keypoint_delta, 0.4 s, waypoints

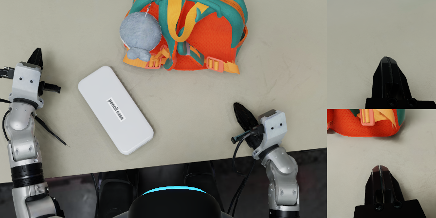R 168 888 155, -46 30 84, 89 18 42, 0. L -275 838 267, 9 22 97, 97 21 -14, 0. Camera 914, 0 99 17, 100 0 0

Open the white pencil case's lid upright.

R400474463441521430430516444 L497489521588549442595553459
